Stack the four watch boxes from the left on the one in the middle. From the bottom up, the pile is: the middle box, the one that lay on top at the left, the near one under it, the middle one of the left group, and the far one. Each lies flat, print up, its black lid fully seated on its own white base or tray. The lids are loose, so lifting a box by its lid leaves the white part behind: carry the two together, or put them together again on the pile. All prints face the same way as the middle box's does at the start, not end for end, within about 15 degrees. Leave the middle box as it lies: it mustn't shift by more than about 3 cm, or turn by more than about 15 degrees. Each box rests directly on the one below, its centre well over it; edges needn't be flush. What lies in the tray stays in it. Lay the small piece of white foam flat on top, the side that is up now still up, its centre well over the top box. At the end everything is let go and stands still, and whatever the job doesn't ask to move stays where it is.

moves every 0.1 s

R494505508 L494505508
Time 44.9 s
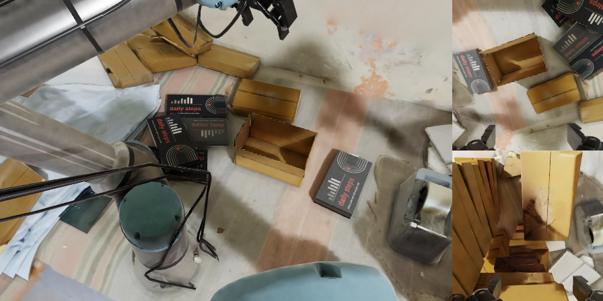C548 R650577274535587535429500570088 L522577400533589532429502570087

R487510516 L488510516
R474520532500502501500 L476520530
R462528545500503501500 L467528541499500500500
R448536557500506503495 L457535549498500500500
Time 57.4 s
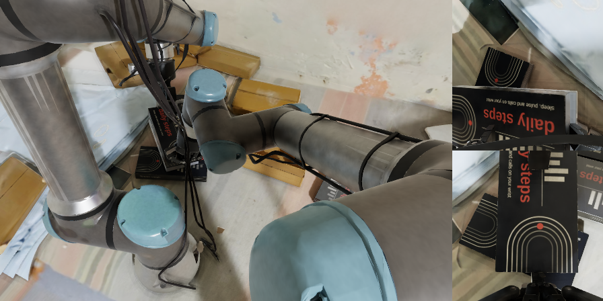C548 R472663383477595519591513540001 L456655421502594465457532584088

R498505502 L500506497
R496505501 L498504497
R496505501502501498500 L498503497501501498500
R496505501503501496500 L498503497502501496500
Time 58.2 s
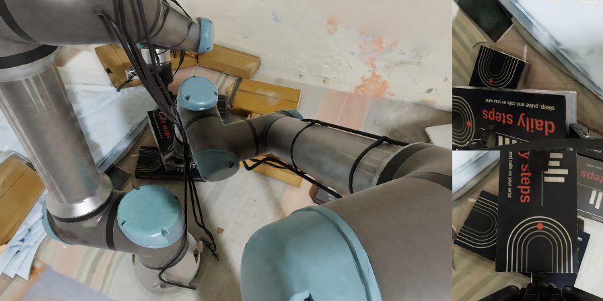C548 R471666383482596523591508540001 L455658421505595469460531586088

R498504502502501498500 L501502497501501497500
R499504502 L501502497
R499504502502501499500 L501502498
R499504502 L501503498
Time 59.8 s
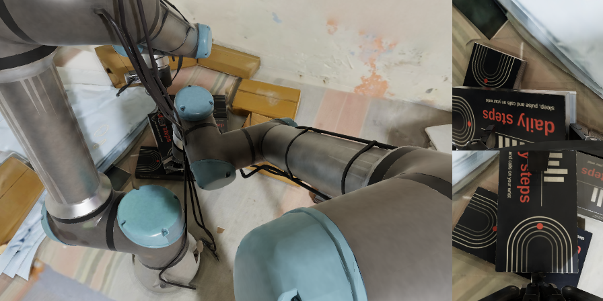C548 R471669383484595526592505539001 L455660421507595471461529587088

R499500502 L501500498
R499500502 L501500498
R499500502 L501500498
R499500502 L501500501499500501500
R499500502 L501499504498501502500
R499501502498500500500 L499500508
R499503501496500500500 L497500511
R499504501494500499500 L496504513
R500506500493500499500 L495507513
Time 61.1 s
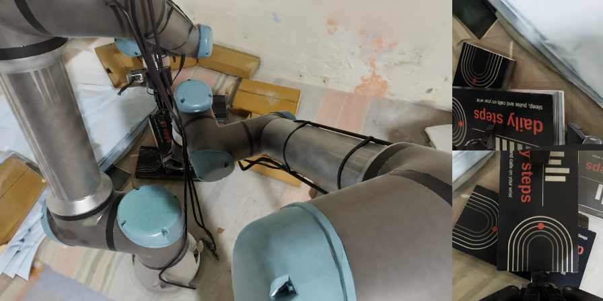C548 R471670384484597520592507539001 L454663425505595469462530587087

R501502501 L502506493
R501502501 L503504492
R501502500 L505502491
L505500490
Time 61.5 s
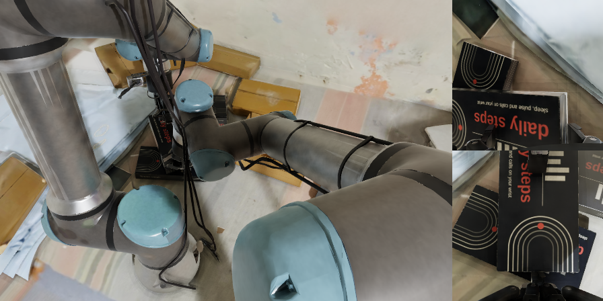C548 R471670384484597520592507539001 L454665423505595469461530587087

L505499491499499499500
L504498493498499499500
L504497495494499497500
L503496495490499496500
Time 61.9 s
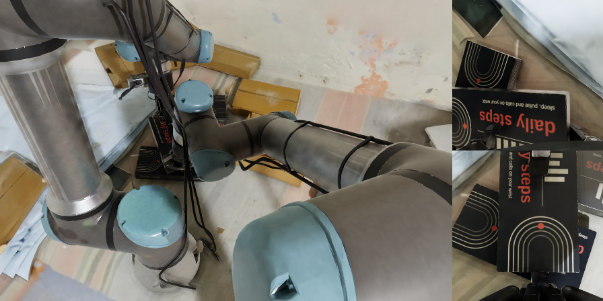C548 R471670384484597520592507539001 L455665422506595468461531587088

L502496496491499496500
L502497496492500497500
L502498496495500498500
L501499496497500499500
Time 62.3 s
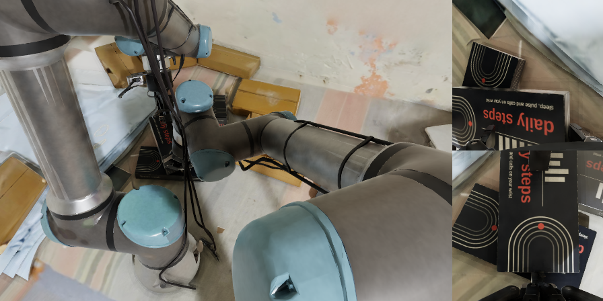C548 R471670383484597520592507539001 L455664421508593463462537585088

L501500496
L501500496
L501500497
L501500497
L501498497494499497500
L501496497489499495500
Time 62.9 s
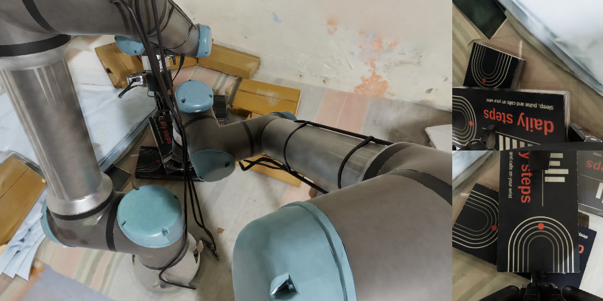C548 R471670383484597520592507539001 L455664421509592462462539584088

L501494498485499494500
L501493498482499493500
R500496502 L502491498485499494500
R500492501 L502490497489499496500
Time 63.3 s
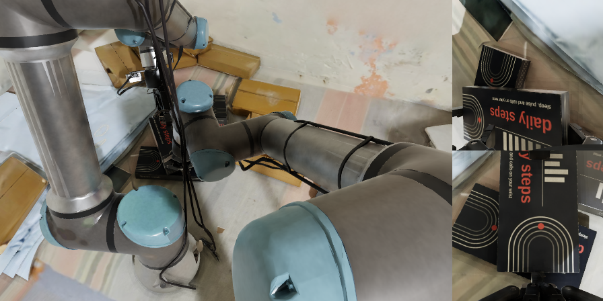C548 R471670383484597520592507539001 L455663422513587452463549579088

R501487501 L503487497493499497500
R501482501 L503486497496499498500
R501483502 L502488498
R501486503 L502491498
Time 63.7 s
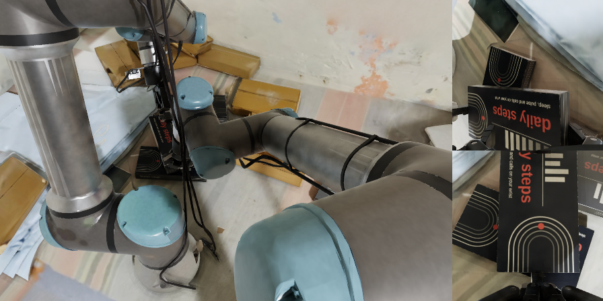C548 R471668383484597519592507539001 L455660421515584448464554576088

R500490503 L501494498
R500493503 L501496498
R500494503 L501497498
R499495503 L501497498
R499495503 L501498498
R499496503 L501498498
R500487503 L502489498
R501478503 L503480498
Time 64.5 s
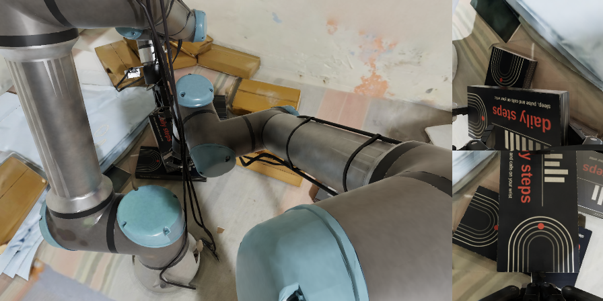C548 R471667383484597519592507539001 L455659421515584448464554576088

R506462501 L508464496
R512448500 L513451495
R528440497500500499500 L529444492
R541436494 L542440488499499499500
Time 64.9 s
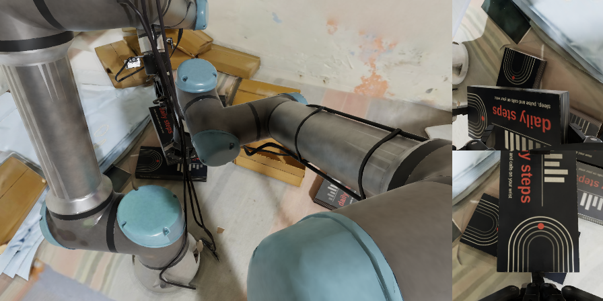C548 R474656382484597519592507539001 L458649421516584448464554576088

R555437492500498498500 L554442485498498498500
R565440490499497498500 L562444482498497498500
R571443489499495498500 L566447481497495497500
R555457491499496498500 L551460484498496498500
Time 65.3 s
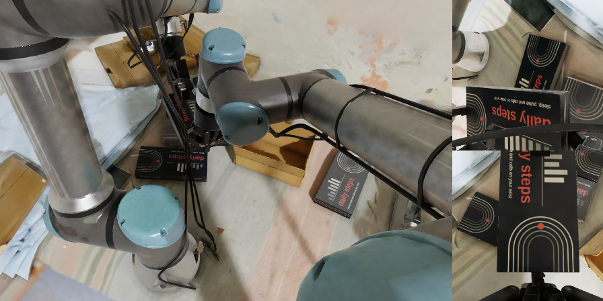C548 R489642380486597517591506541001 L472636417518583447463555575088

R557458491500495498500 L551461484498495498500
R559457492500493498500 L550461483498493498500
R565454492500491498500 L554457482498490498500
R557460494500491499500 L547463484498490498500
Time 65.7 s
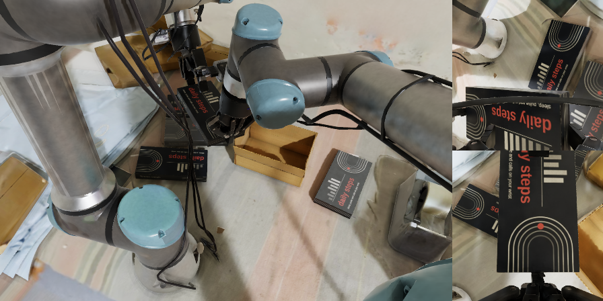C548 R503632377487598516589505546001 L484627414522582448460557572088

R547468496500491499500 L538470486498491498500
R536476498500493500500 L529477489498493498500
R529482499500493500500 L523482490499494498500
R525485499500494500500 L520485491499494499500
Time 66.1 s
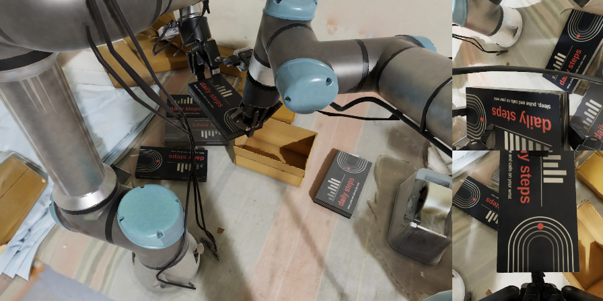C548 R512627376486598515586504551001 L491622412526581448456558569088

R523486500500494499500 L519486492499494499500
R522486500500495499500 L518488492499495499500
R518488501500496499500 L516490493499495499500
R519490501500495500500 L516492493499495499500
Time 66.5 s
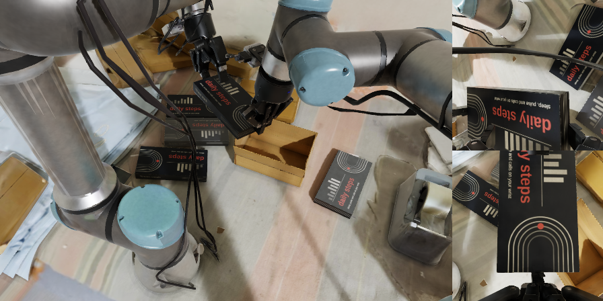C548 R519624376487598513583504555001 L495619410529581449453558566088

R520492502500494500500 L516494493499494499500
R521493502501493500500 L517495492499494499500
R522494502501493500500 L517496492500493499500
R522494502501493500500 L518497491500493499500
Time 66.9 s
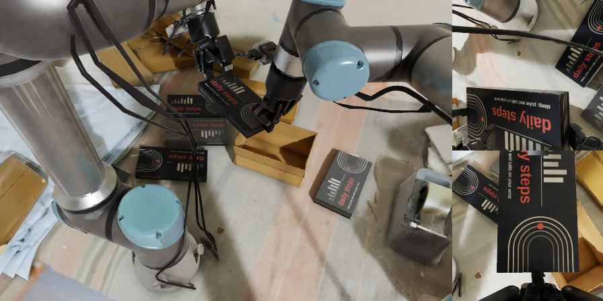C548 R523623376486598512581504559001 L498618409532581450450559564088

R523495502500493500500 L518497491499493499500
R523496501500493500500 L518497491499493499500
R520497501500493500500 L516497492499494499500
R520497502500493500500 L516497492499493498500
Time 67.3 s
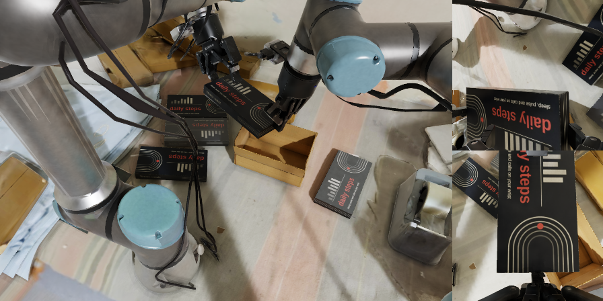C548 R529622376486598511577504563001 L502618407535581452447559561088

R520497503501492500500 L516498492500492498500
R521497503501492499500 L516498491500492498500
R522496504501491499500 L517498491500491499500
R522496504501491499500 L517498491499491499500
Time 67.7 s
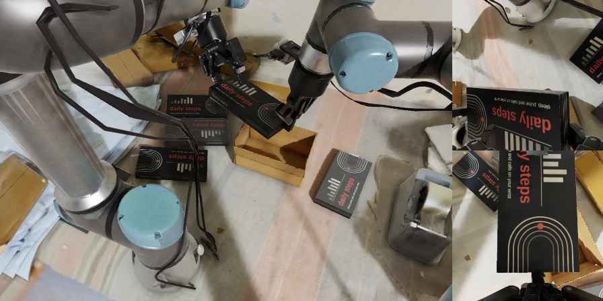C548 R534622376486598510573503568001 L505618406539580455444559557088

R523496504500491500500 L518498491499491499500
R523496504500491500500 L518498491499491499500
R517497503500493500500 L514498492499493499500
R517498504500493500500 L514498492500493499500
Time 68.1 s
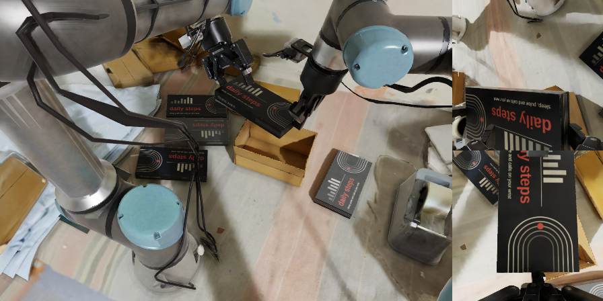C548 R540621376486599509568503573001 L509618404542580457440560553088

R517498505500492500500 L514498492500492498500
R519499505500491500500 L515498491500491498500
R520499506501490500500 L516498490500490498500
R521499506501489500500 L517498490499490498500
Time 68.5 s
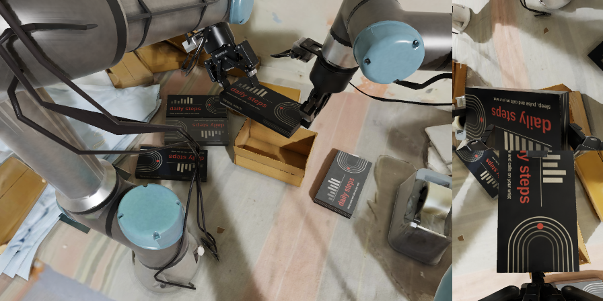C548 R546621377486599508562503578001 L512618402546580461436560548088

R522499506501489500500 L517498490499490498500
R516499505500491500500 L514498492499492499500
R516499506500491500500 L514498491500492499500
R516499506500491500500 L514498491500491499500
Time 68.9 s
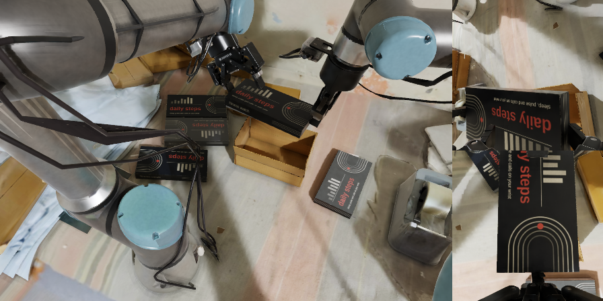C548 R551621378486599507556502583001 L515618400549579464433561543088

R518499507500490500500 L515498490500490499500
R520498507500489500500 L517497490500489498500
R521498508500488500500 L517497489500488498500
R517499507500490500500 L515497491500490498500
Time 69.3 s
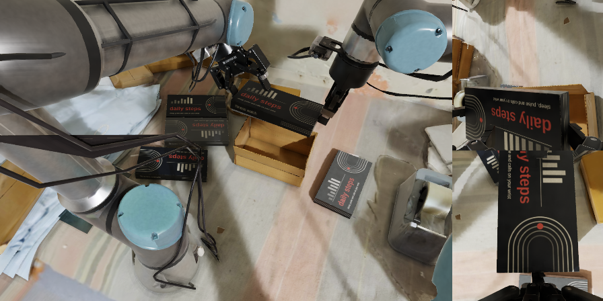C548 R555621379486599506549502587001 L518618399552579469430561537088

R517499507500489500500 L515497490500490498500
R517499508500489500500 L515497490500489498500
R518499508500488500500 L516497489500488498500
R519499509500487500500 L517498489500488498500
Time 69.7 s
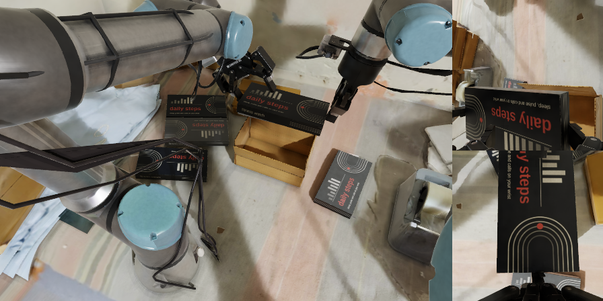C548 R561620381486599504540502592001 L522618396556579474427561530088

R518499509501487500500 L516498489500488499500
R518500509501487500500 L517498489500488499500
R519500510501486500500 L517498488500487499500
R519500511500485500500 L518498488500486498500
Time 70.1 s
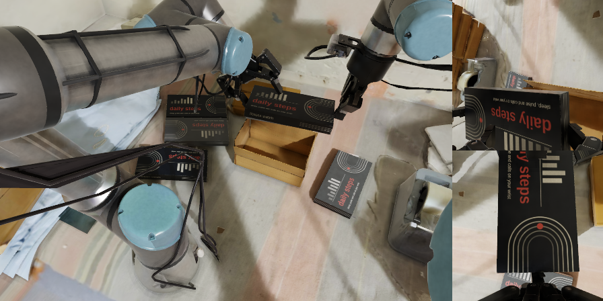C548 R565620382486599503531502595001 L525618394558579480424561523088

R519499511500485499500 L518497487500485498500
R515499509500488500500 L515497490500488498500
R515500510500487500500 L516497489500488498500
R515500510500486500500 L516497489500487498500
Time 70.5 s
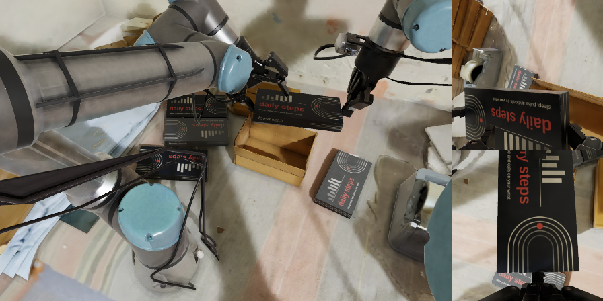C548 R570620385486599501519501598001 L529618391561578487423562513088

R516500511500484500500 L518497488500485499500
R515500511500485500500 L517497488501485499500
R516500512500484500500 L519497487501484499500
R515500513500483500500 L519497487501484499500
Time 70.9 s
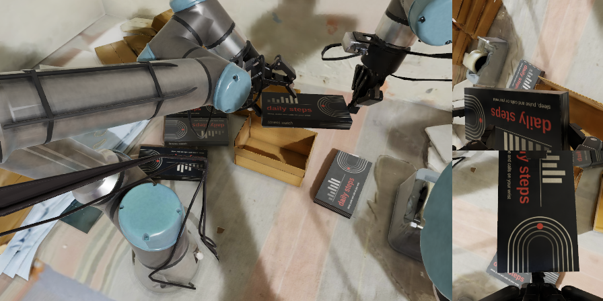C548 R575620388486599500506501600001 L533618389562578496422562503088

R516500514500482500500 L520497487500483499500
R513500512500484500500 L518497488500485498500
R512501512500484500500 L518497488500484498500
R512501513500483500500 L519497488500484498500
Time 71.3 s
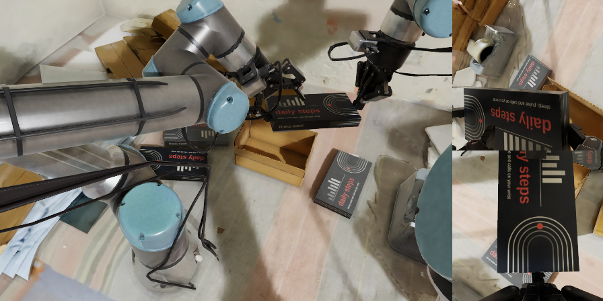C548 R578620390487599498494501600001 L536618386562578503422562494088

R512501513500482501500 L520497487500483499500
R510501512500484501500 L518497489500485499500
R509501512499484501500 L519497489500484499500
R509501512499484500500 L519496488501484499500
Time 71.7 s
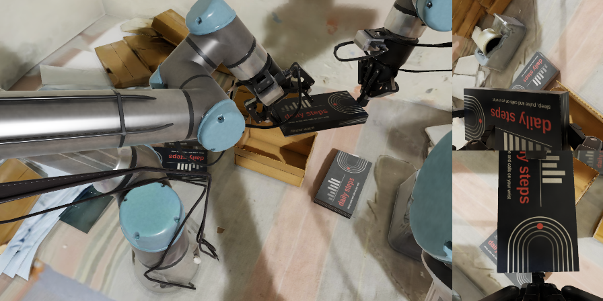C548 R582620394487599496479501598001 L541619383561578512424562482088

R509501513499483500500 L520496488501483499500
R507501511499485500500 L518496489501485499500
R506501511500484501500 L518497489500484499500
R505501511500483501500 L518497489500484499500
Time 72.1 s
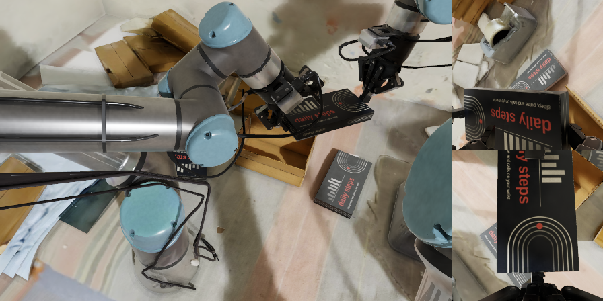C548 R584620397488599495466501594001 L545618380559578521427562472088

R505501511500482501500 L519497488500483499500
R504501510499484501500 L517497490500485499500
R503501510499484500500 L518497490500484499500
R503501510499484500500 L518497490501484499500
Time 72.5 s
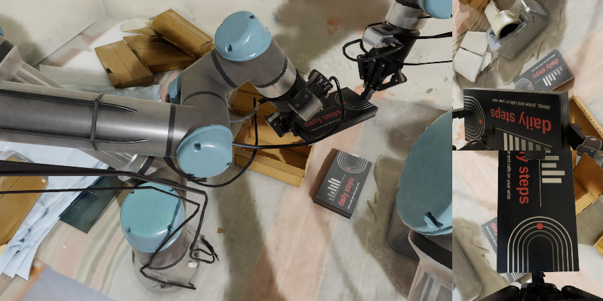C548 R586620399488599493453501588001 L549619378555578529431562463088

R503501511500483500500 L520497490501483499500
R502501509500484500500 L518497491501485499500
R501501509500484500500 L518497491500485499500
R500501508499484500500 L518497491500485499500
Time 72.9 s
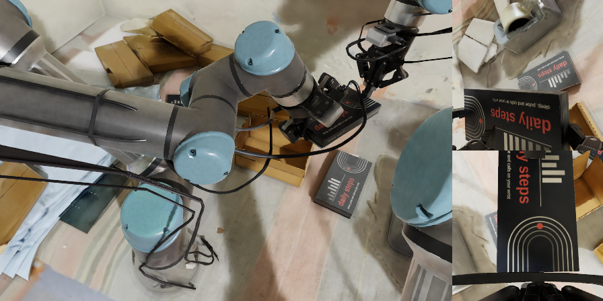C548 R587620402490599492442501581001 L554618375551578536437563454088

R499501508499485500500 L518497492500485499500
R499502507499485500500 L517497492500485499500
R498502506499488500500 L514497494500488499500
R498502505499489501500 L513497495500489500500
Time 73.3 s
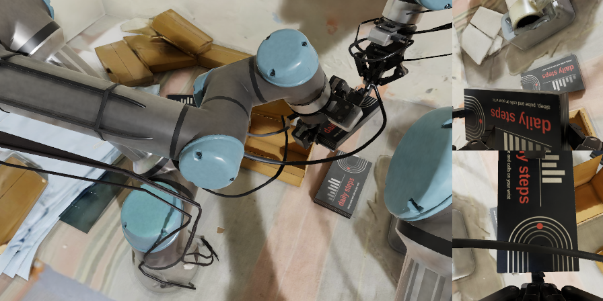C548 R588620403491599490433501574001 L557618373547578542443563447088

R498501504499490501500 L512497495501490500500
R497501504500490501500 L512497496501490500500
R497501503500490500500 L511497496501491500500
R497501503500491500500 L511498496500491499500
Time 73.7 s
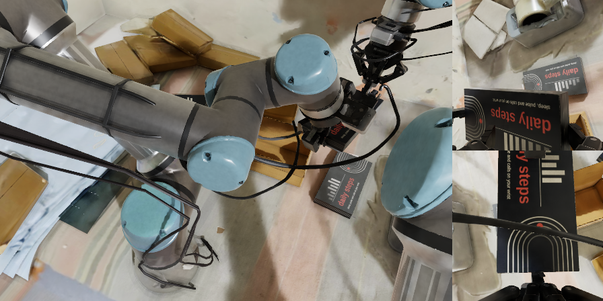C548 R588620404491599490428501569001 L560618372543578545447563443088

R497501502499492500500 L510498496500492499500
R497502502499493500500 L509498497500493499500
R497502502499493500500 L508497497500494499500
R497502501499494500500 L507497498500495500500
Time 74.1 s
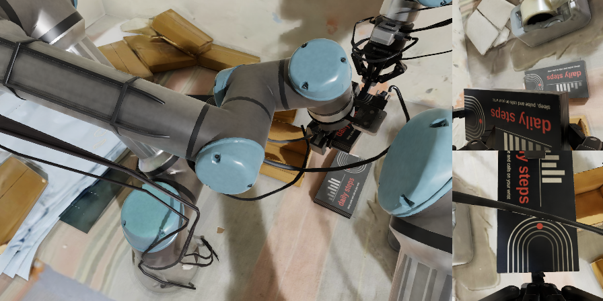C548 R588620405492599489423501564001 L562618371540578548451563439088

R497502501499495500500 L506497498500495500500
R496501501499495500500 L506497498500495500500
R496501500499496500500 L505497499501496500500
R496501500499496501500 L505498499501496499500
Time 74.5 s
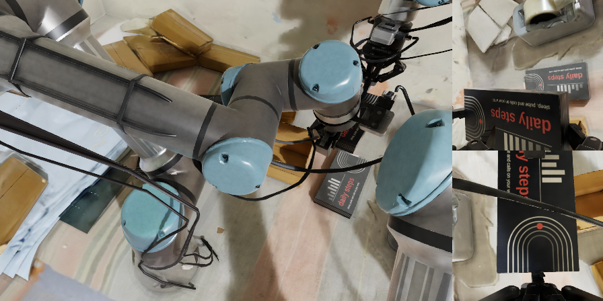C548 R588620406493599489421501561001 L563618371538578549453562438088

R497501500499496501500 L505498499501496499500
R497502500499496501500 L505498499500496499500
R496502500499496501500 L505497499500496499500
R496502500500496500500 L504497499500496500500
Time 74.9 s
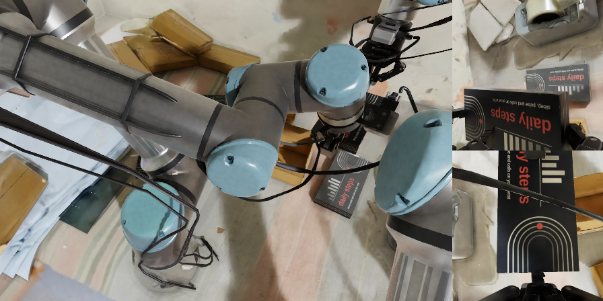C548 R588620406493599489419501558001 L564618370537578551455563436088

R496501500500496500500 L504497499500497500500
R496501500500496500500 L504497499501497500500
R497501499499497500500 L504497499501497500500
R497501499499497500500 L505497499501497499500
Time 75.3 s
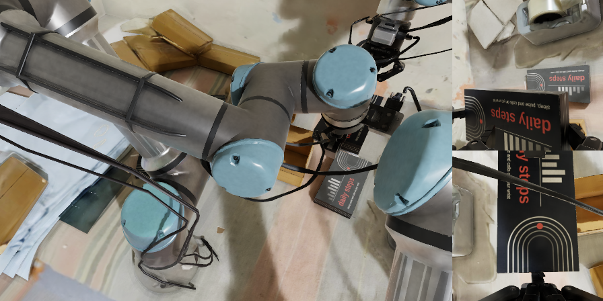C548 R587620406493599489417501556001 L565618370535578551456562435088

R497501499499497500500 L504497499500497499500
R497501499 L504498500
R497502499 L503498500
R497502499 L502498500
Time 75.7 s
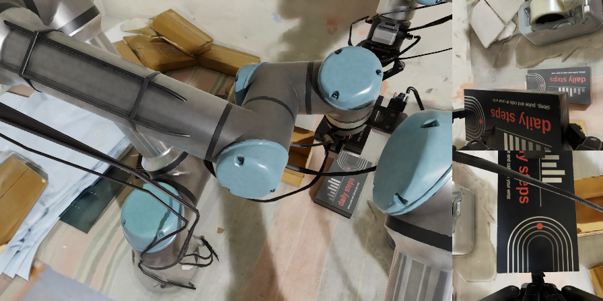C548 R587620406494599489416501554001 L566618370535578552458563434088

R497502499 L501497500
R497502499 L501497500
R497501499 L501497500
R497501499 L501497500
R497501499 L501497501
R497501499 L500498501
R497502499 L500498501
R497502499 L500498501
R497502499 L500498501
R503506497 L507502500
R509510496 L513506498
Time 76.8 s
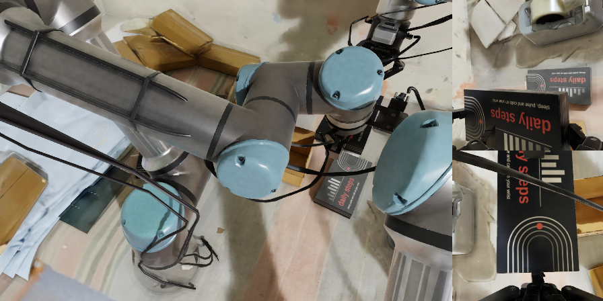C548 R587620406494599488416501554001 L566618369534578552458563434088

R518522494 L521517497
R525530492 L528527495
R527543492 L529541495
R527554492 L529553495
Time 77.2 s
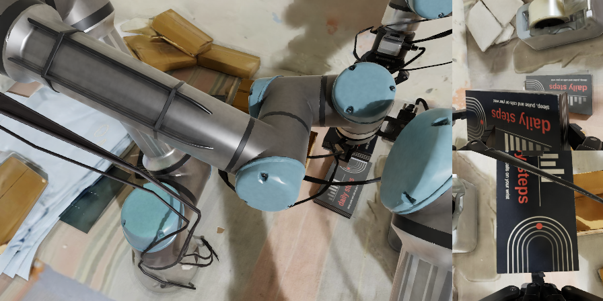C548 R593627405494599488416501554001 L572625368534578552458563434088

R523563493 L524562496
R518569493 L520568497
R513572494 L514571498
R509574495 L510573499
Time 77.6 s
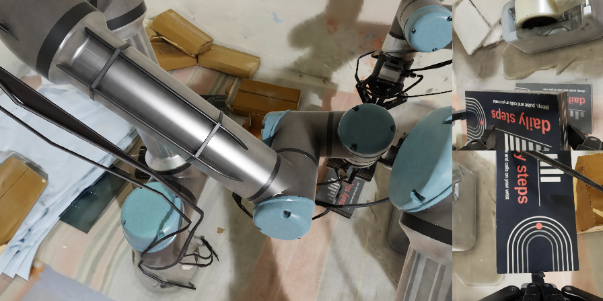C548 R598642404494599488416501554001 L577641367535578552458563434088

R506576496 L506574500
R503578497 L504574501
R501570497 L502565501
R500560497 L501556501
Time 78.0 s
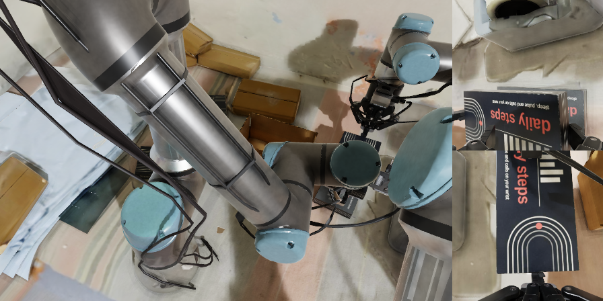C548 R599658404494599489416501554001 L578657367535578552458563434088

R500547497 L500543501
R499538497 L500533501
R499528497 L500523501
R499522497 L500517501
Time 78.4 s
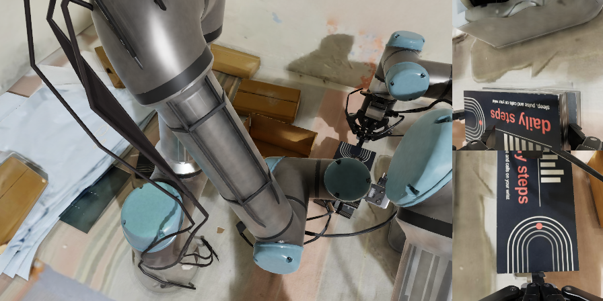C548 R600668404494599489416501554001 L578667367535578552458563434088

R499515498 L501510501
R499511498 L501506501
R499507498 L501503501
R499505498
